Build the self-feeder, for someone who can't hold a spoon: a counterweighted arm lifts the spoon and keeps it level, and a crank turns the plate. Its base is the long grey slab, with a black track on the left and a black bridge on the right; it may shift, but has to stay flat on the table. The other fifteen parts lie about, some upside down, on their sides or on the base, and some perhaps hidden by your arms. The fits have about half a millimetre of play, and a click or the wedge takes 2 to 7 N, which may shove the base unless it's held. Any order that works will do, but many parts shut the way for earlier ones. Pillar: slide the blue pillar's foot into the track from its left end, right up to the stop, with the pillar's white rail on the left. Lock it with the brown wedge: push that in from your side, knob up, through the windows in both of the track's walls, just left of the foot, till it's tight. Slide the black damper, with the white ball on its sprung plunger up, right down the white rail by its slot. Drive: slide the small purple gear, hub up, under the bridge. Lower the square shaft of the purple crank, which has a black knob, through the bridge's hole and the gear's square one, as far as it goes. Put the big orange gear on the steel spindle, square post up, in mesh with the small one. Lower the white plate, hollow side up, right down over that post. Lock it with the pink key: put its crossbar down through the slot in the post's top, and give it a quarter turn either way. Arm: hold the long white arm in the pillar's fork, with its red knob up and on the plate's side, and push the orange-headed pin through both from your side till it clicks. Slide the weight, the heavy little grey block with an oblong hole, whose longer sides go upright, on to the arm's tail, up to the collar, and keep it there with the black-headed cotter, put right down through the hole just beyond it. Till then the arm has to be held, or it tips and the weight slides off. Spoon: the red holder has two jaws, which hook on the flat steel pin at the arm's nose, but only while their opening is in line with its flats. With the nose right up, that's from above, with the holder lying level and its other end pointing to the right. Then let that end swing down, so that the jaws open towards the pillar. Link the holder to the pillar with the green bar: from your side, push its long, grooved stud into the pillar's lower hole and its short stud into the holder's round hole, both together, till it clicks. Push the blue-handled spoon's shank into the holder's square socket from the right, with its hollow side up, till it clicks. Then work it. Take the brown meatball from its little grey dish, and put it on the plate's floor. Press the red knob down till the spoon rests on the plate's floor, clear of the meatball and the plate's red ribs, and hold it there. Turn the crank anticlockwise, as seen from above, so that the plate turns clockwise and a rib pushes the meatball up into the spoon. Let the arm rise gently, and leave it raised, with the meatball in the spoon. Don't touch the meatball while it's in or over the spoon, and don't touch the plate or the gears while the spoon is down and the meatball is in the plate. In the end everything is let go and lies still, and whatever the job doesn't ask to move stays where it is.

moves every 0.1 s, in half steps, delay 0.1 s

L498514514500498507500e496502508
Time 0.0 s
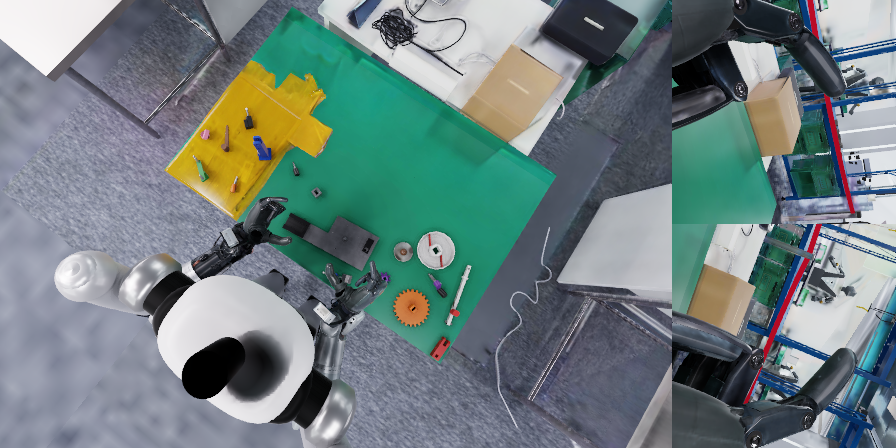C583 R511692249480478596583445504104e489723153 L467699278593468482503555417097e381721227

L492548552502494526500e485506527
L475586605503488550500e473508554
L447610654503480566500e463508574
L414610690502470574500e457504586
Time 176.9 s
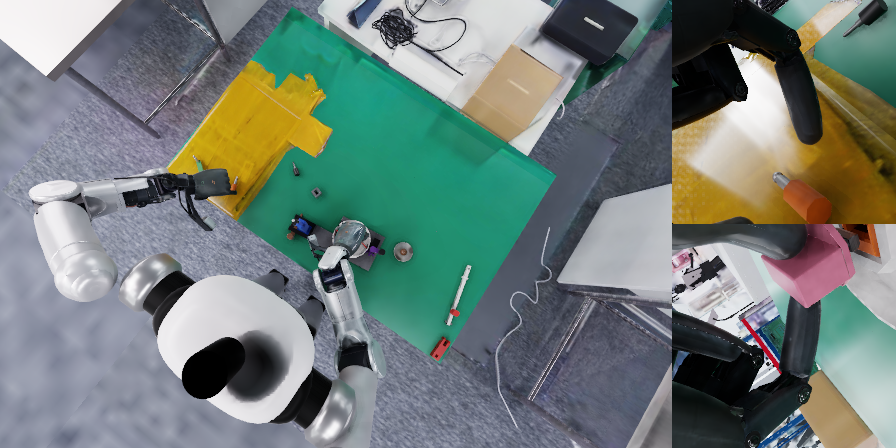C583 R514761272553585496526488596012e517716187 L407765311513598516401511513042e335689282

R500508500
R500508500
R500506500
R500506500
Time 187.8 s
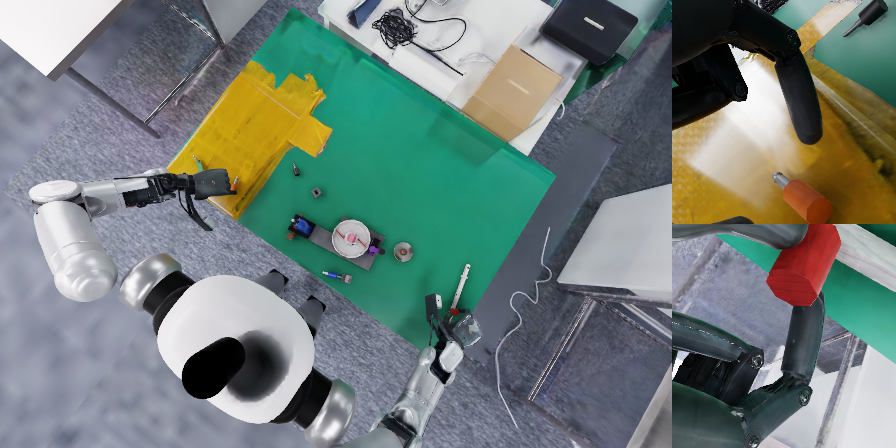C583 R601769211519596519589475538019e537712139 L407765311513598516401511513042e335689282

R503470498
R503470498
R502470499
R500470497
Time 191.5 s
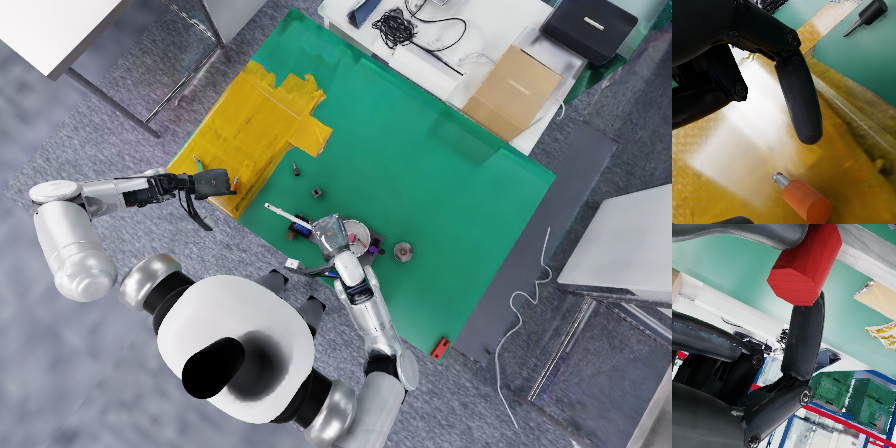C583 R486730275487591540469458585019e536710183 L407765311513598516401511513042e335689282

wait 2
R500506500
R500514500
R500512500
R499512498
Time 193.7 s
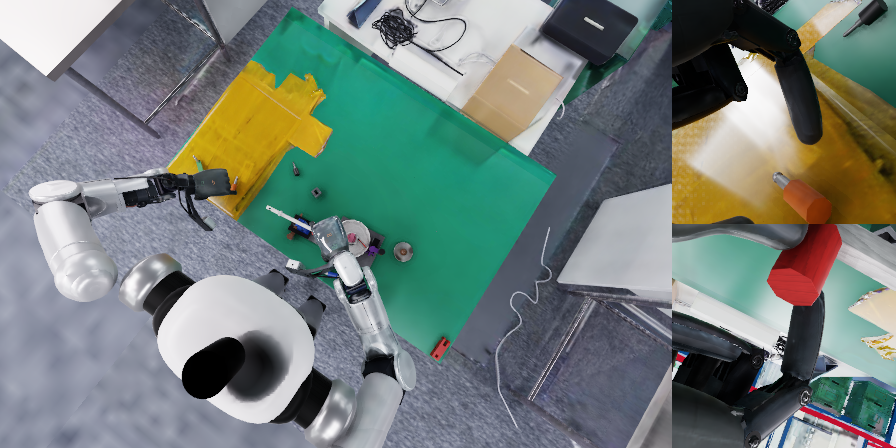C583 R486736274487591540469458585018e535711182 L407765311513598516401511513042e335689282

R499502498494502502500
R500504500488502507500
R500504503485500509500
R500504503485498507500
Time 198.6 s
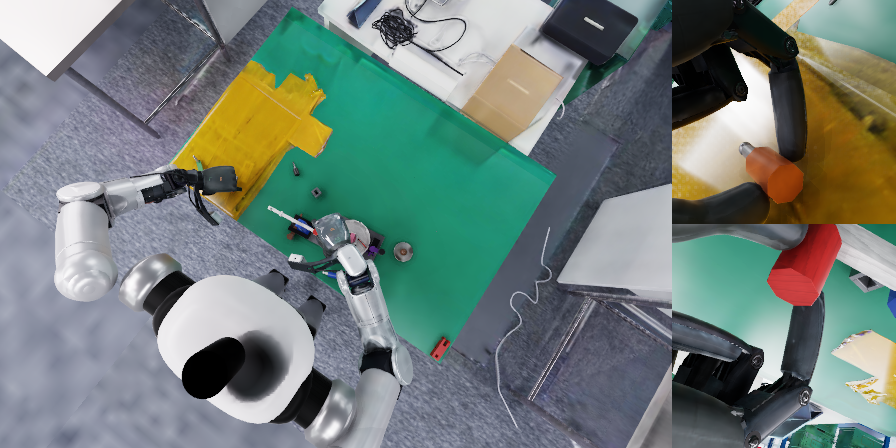C583 R486741275480595526472469591018e533711186 L409776316512598516402510515015e344697283

L501488502
L501476502500500500504
L498470501
L499470498
L499484498
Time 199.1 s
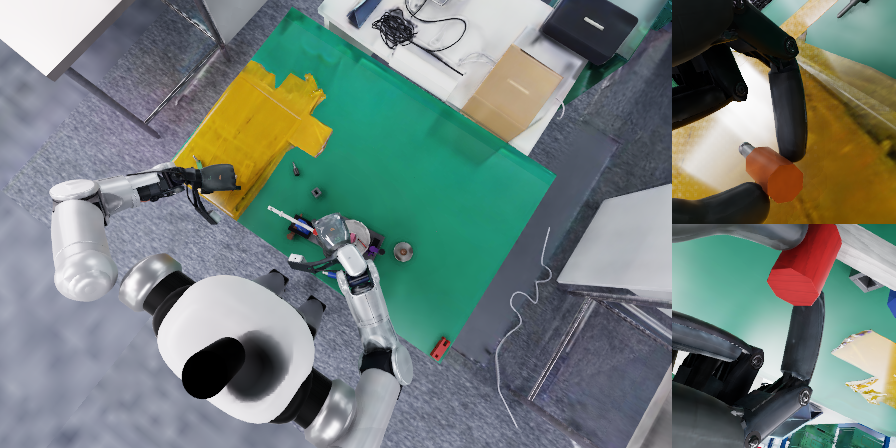C583 R486741275480595526472469591018e533711186 L409771317512598516402510515015e342695284

L498496501
hold
hold
hold
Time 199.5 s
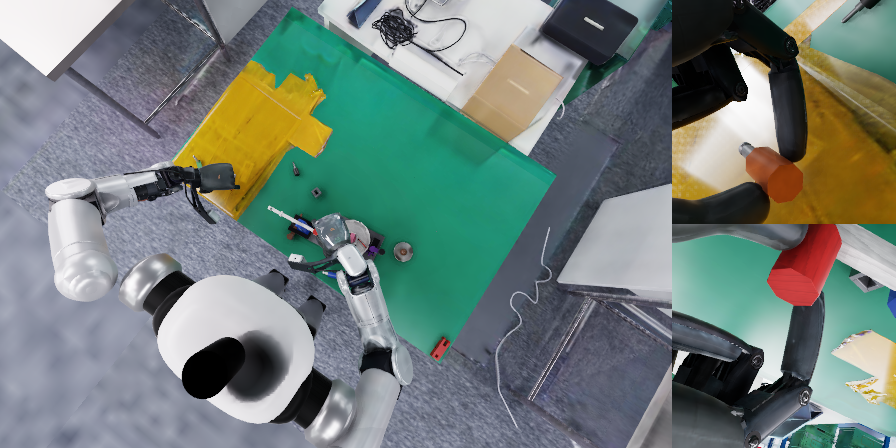C583 R486741275480595526472469591018e533711186 L409770317512598516402510515015e341693284

hold
L501490492499502498500
L502478486498502494500
L502474486498502494500
L500476487499502496500
L502474486499502496500
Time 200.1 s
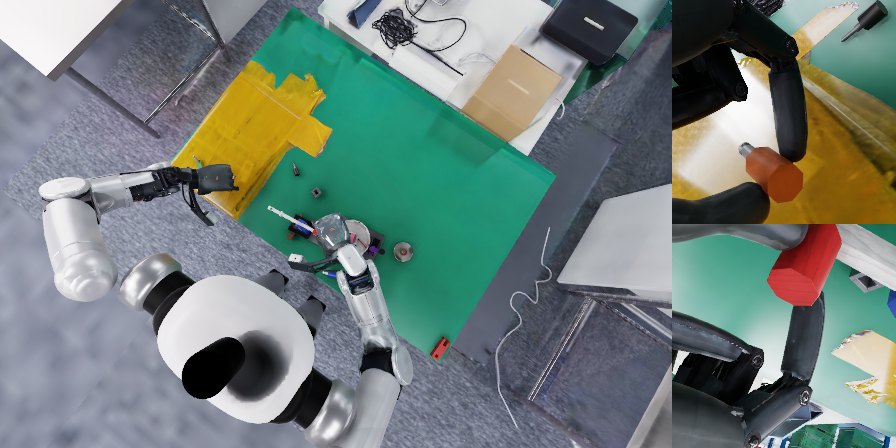C583 R486741275480595526472469591018e533711186 L409766314516598514402514517015e339691284

L501474484498502494500
L502476486
L504482482499502496500
L507486480498502494500
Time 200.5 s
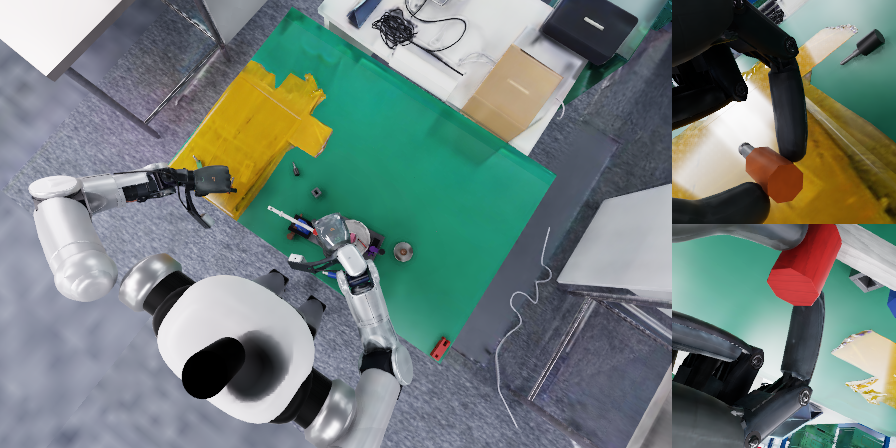C583 R486741275480595526472469591018e533711186 L410761311520597513403517518015e336688284

L507488477497502492500
L509486475498502494500
L509486475498502494500
L509486475498502494500
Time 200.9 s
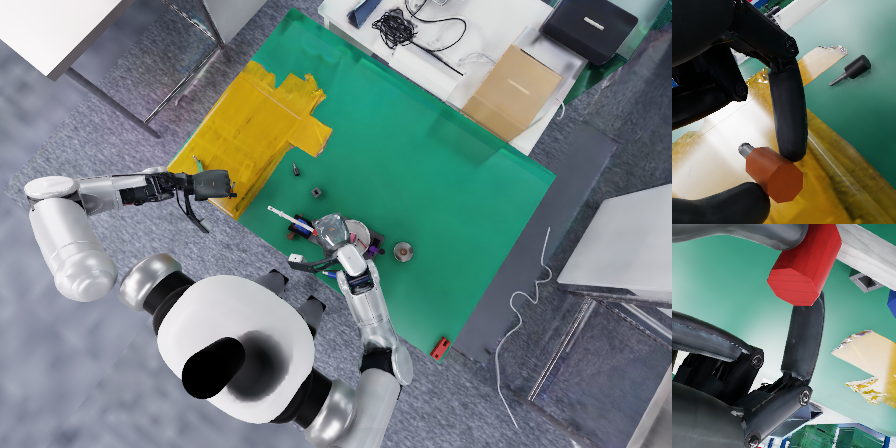C583 R486741275480595526472469591018e533711186 L412759307524596511404522519015e335687284

L509486475497502492500
L507488480498502494500
L508490481499502496500
L514490479498502494500
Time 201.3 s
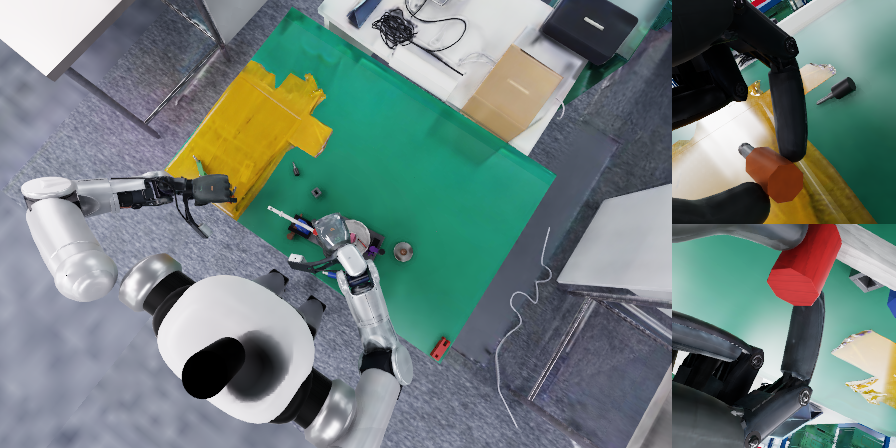C583 R486741275480595526472469591018e533711186 L414756302529595509406527520015e334686283

L517490477498502494500
L517492477498502494500
L517492477498502494500
L517492477497502492500
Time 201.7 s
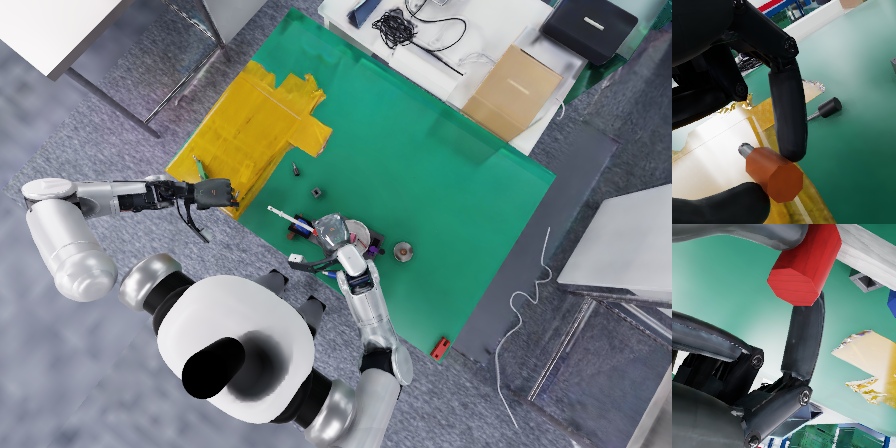C583 R486741275480595526472469591018e533711186 L417754298533594508407531521015e333686282

L516490475497504492500
L514492479498502494500
L517494479499502496500
L520494480499502496500
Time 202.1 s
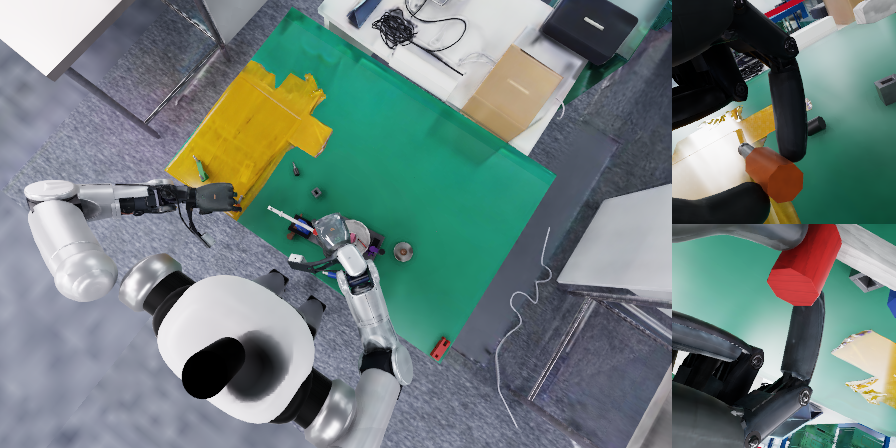C583 R486741275480595526472469591018e533711186 L420752294537593506409535522015e334687282

L523494480496502495500
L523494480496502495500
L524492482498502494500
L524492482499502496500
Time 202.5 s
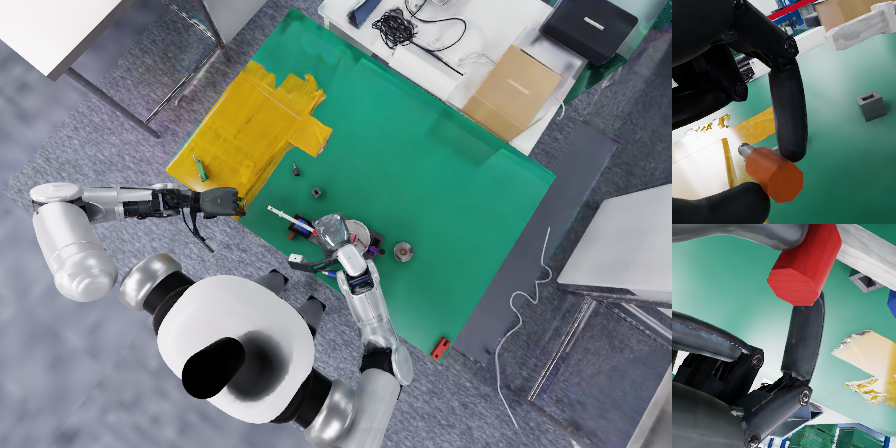C583 R486741275480595526472469591018e533711186 L424751290541591503411539522015e335690281

L524492482499502496500
L521492484498502494500
L521494484
L523494485499502496500
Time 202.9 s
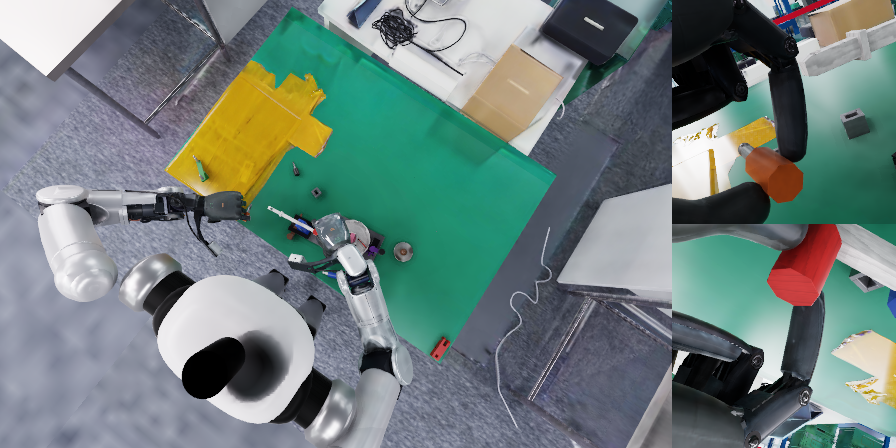C583 R486741275480595526472469591018e533711186 L429750287543590502412542523015e336692280

L527494482498502494500
L525494483
L525494483499502496500
L526492485501502494500
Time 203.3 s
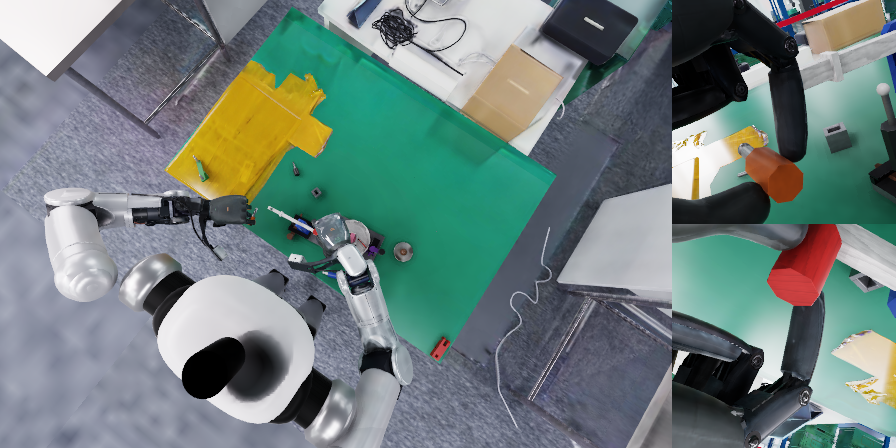C583 R486741275480595526472469591018e533711186 L433749283546589500414545523015e338695279

L517496489
L517496489499502496500
L523496487
L526496485499502496500
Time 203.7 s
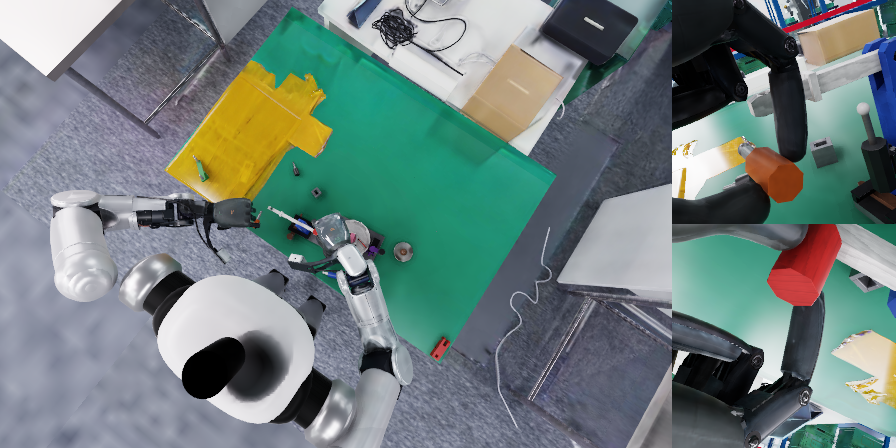C583 R486741275480595526472469591018e533711186 L437748281549587500415547524015e340698278

L526496485
L526496485499500496500
L515496491
L515496491499502498500
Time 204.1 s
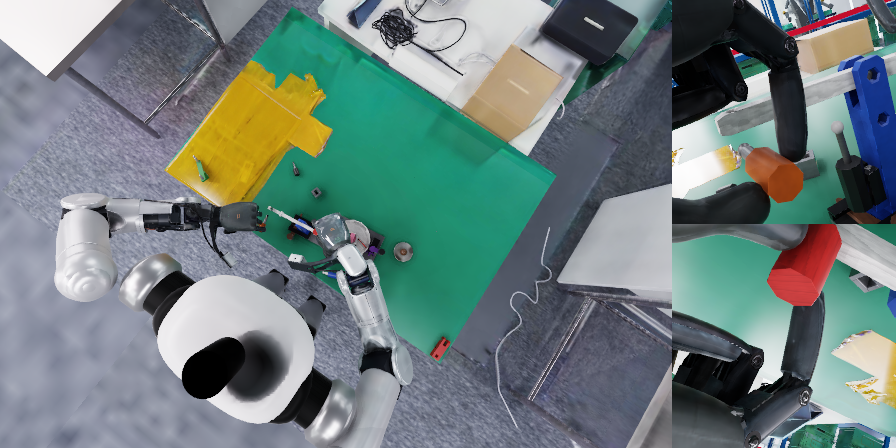C583 R486741275480595526472469591018e533711186 L442747278551586499417550524015e343701277

L521498489499502498500
L529496485499502496500e519522488
L526498485499502496500
L526498485
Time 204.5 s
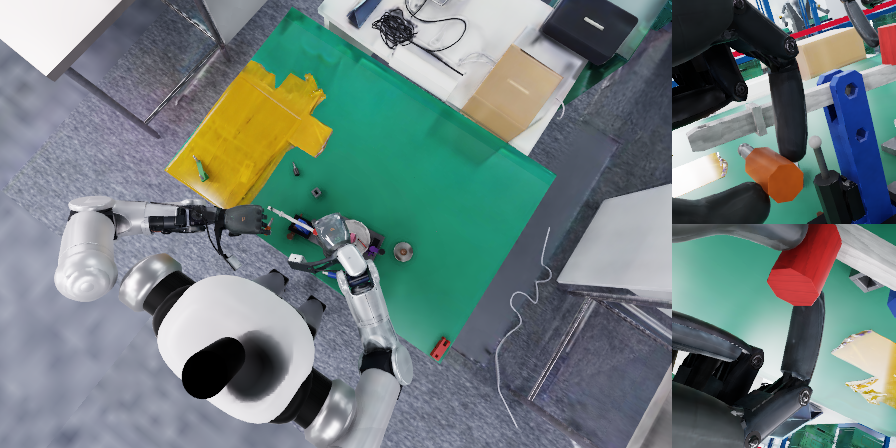C583 R486741275480595526472469591018e533711186 L447747275553585497418552525015e346704276

L526498485499500496500
L527496486
L526498488499502496500
L526498488
